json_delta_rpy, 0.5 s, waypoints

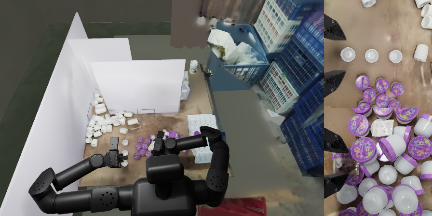R 307 9 68, -1 2 -100, -21 -98 -2, 41. L 285 270 168, 31 0 -95, 6 -100 1, 59. Camera -109 13 1417, 53 -3 -85, -5 -100 0

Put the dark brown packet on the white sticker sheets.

{"right": {"position": {"x": 0.3, "y": -1.0, "z": -16.8}, "rotation": {"roll": -0.2, "pitch": 0.0, "yaw": 0.2}, "grip": 0.33}, "left": {"position": {"x": -0.8, "y": -0.2, "z": -0.8}, "rotation": {"roll": 0.2, "pitch": 0.4, "yaw": 0.2}, "grip": 0.56}}
